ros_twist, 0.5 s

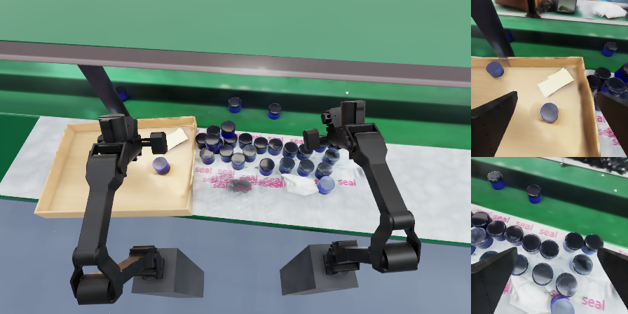R 375 -276 249, 66 8 -75, 16 -99 3, 86. L 346 311 290, 76 2 -65, 3 -100 -1, 86. Camera -110 16 959, 49 0 -87, -2 -100 -2

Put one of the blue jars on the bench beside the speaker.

right_twist: {linear: {x: 0.038, y: 0.144, z: -0.174}, angular: {x: -0.17, y: 0.43, z: 0.72}}
right_gripper: {position: 0.086}
left_twist: {linear: {x: 0.000, y: 0.000, z: 0.000}, angular: {x: 0.00, y: 0.00, z: 0.00}}
left_gripper: {position: 0.086}
